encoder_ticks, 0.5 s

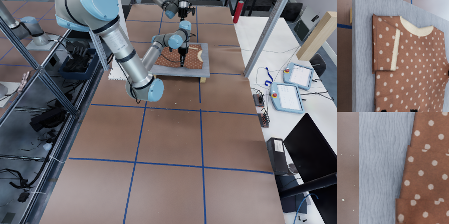R joints 33 -46 95 -101 112 -114, 449 -75 132, 0 -2 -100, 1 100 -2, 12. L joints -50 -102 -98 -152 -139 -83, 437 258 200, -1 -63 -78, -2 -78 63, 36. Camera 418 -1121 1002, -4 57 -82, 100 7 0
2428,1530,3126,902,3327,746,12,1482,892,930,320,468,1105,36

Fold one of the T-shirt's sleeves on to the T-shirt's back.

2430,1593,3121,786,3307,726,0,1463,939,866,405,452,1158,37
